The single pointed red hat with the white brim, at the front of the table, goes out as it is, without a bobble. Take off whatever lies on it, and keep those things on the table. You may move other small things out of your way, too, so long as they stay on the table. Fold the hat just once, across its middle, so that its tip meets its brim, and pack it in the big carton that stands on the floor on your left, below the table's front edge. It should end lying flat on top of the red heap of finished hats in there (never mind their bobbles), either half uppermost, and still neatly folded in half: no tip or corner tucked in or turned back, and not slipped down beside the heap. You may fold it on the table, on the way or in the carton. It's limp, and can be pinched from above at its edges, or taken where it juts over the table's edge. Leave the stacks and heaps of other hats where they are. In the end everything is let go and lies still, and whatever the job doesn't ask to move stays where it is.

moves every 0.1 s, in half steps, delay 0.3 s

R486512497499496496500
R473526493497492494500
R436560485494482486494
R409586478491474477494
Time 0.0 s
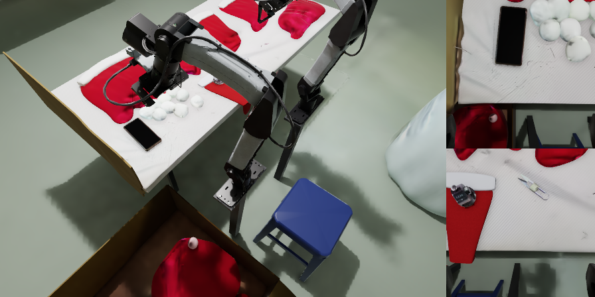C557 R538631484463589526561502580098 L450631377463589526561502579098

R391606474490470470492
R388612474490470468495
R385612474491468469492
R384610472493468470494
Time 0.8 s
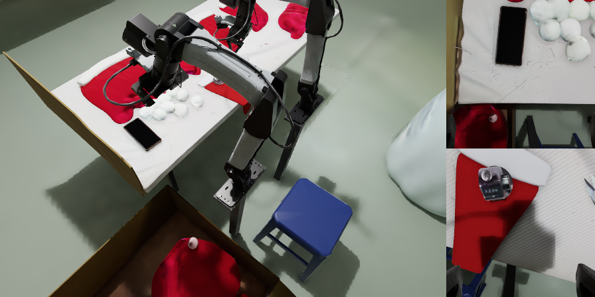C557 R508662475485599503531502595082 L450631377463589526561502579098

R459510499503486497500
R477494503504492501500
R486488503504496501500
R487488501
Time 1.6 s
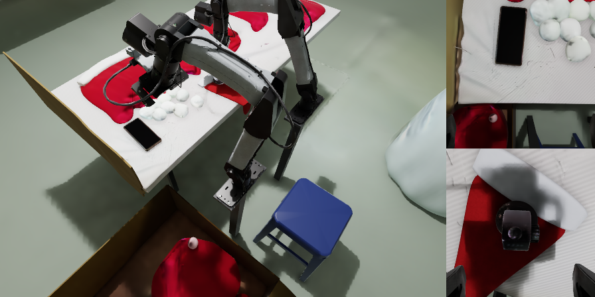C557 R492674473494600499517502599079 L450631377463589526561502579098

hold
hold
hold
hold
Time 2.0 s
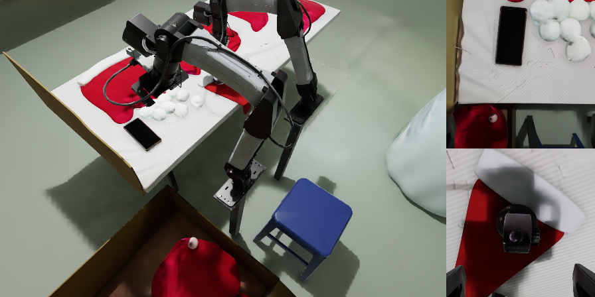C557 R491674473494600500516501599079 L450631377463589526561502579098

hold
R500514500500502503500
R500526503501504504500
R507556501501506504500
R516574501501508501500
R521570498500510497500
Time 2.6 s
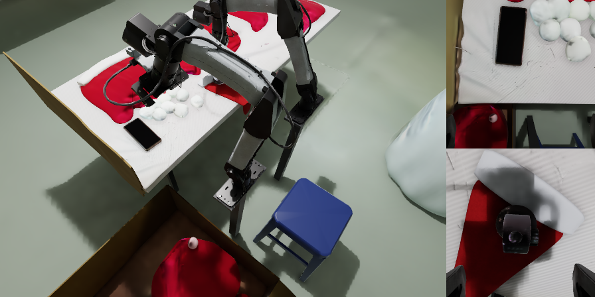C557 R490674473493600501516500599079 L450631377463589526561502579098

R521554498497510494500
R518544498497508492500
R516546498496506490500
R516540498496506490500
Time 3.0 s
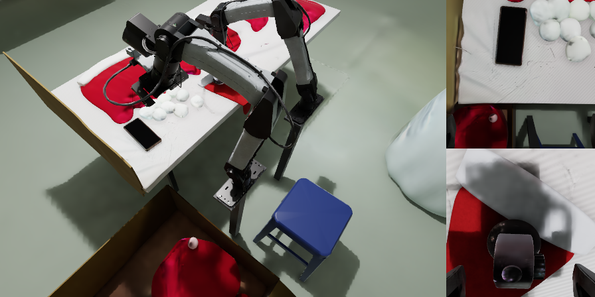C557 R491686473493600501517500599079 L450631377463589526561502579098

R516530498496506493500
R514518500499506496495
R514514500499506496495
R514514500499506496490
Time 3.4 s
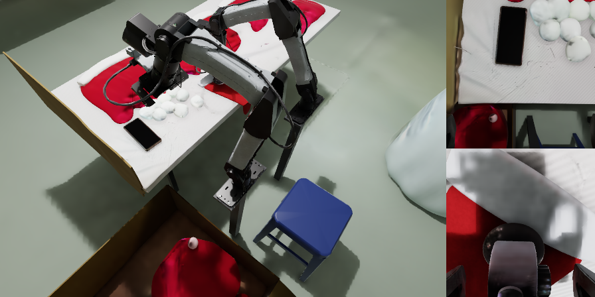C557 R491691473496600500517500598079 L450631377463589526561502579098

R513514499497506497490
R511512500499506499490
R506506500500504500490
R503500500500502500490
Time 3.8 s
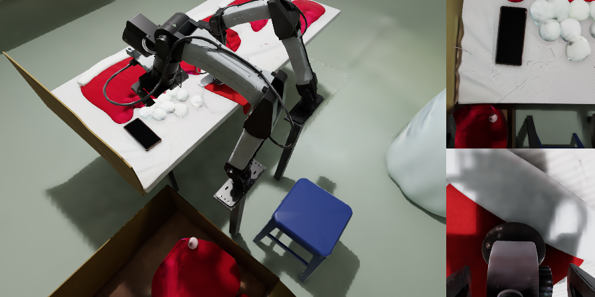C557 R492691473497600500518501598068 L450631377463589526561502579098

R499496501500500500490
R499496501501500501490
R497496500500500503490
R499496501501500501490
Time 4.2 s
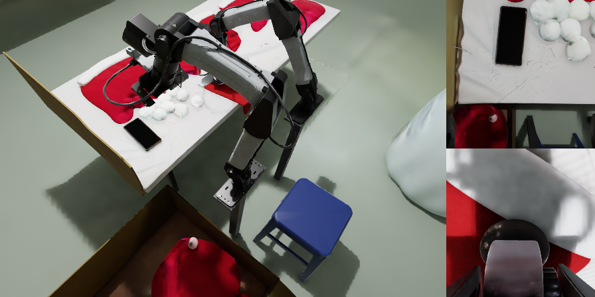C557 R493693472498600499520501598053 L450631377463589526561502579098

R500496500500500500490
R500496500500500500490
R499496499499500501490
R499496499499500501495
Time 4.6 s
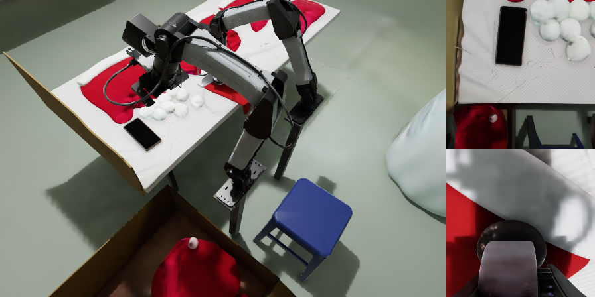C557 R493693473498600500520501598040 L450631377463589526561502579098

R499496499499500501495
R499496499500500500495
R500496500500500500505
hold
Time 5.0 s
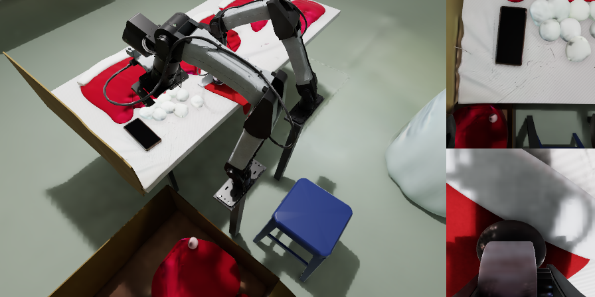C557 R493693473498600500520501598039 L450631377463589526561502579098

R499496501
R497496500
R497496500
R496496501
R497496503
R497496503
R496496501
R496496501
R496498501
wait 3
R499486501503500506500
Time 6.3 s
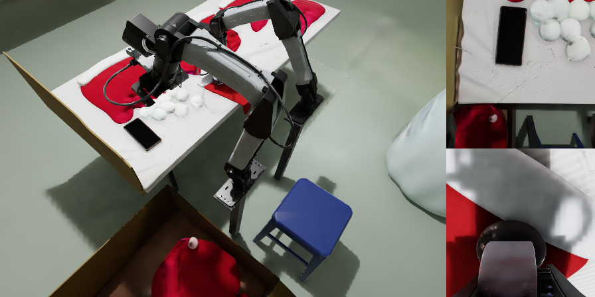C557 R492693473498600500520500598039 L450631377463589526561502579098

R496470501504500510500
R524450521506508514500
R548428542510518521500
R588442567510530518500
R614470581507540513500
R621506574503538503500
R615522563499536499500
R582532536496524496500
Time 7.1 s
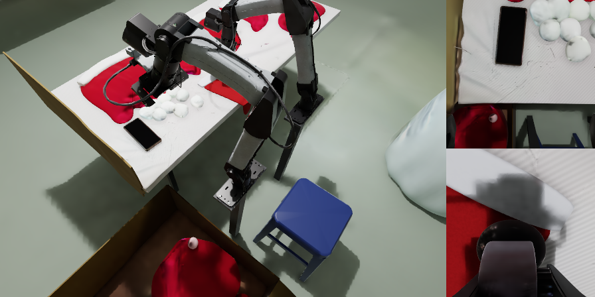C557 R500683481488599506531498595039 L450631377463589526561502579098

R555536518494514494500
R533544501491506492500
R523552491490502487500
R518560487489500486500
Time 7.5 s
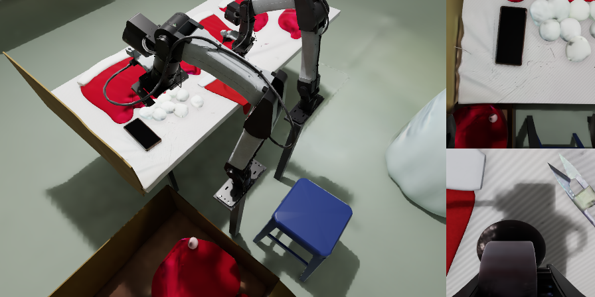C557 R517685493490599508549498587039 L450631377463589526561502579098

R518566487486500483500
R517552489489500489500
R514536489491498492500
R513524490496498496500
